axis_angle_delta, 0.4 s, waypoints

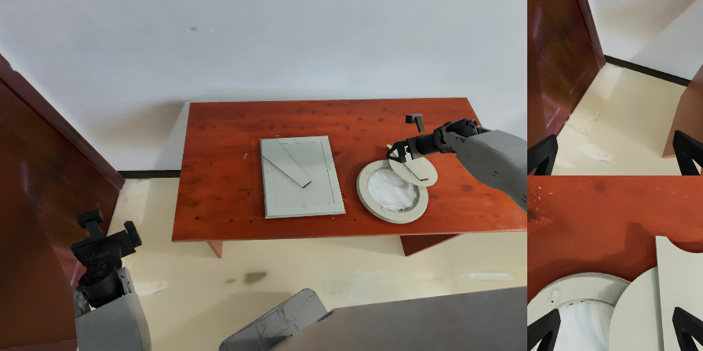R 378 -621 93, 43 10 -90, -15 -97 -18, 89. L 551 270 149, 80 4 -60, -5 -99 -13, 89. Base. Head -30 63. Camera 185 22 823, 41 -24 -88, -49 -87 1

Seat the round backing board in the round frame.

right position: -1.5 -3.5 -0.9; rotation: 0.34 0.68 -0.65 3.5; gripper: 9.0
left position: 0.0 0.0 0.0; rotation: 0.07 -0.98 -0.21 0.1
base: 0.0 0.0 0.0
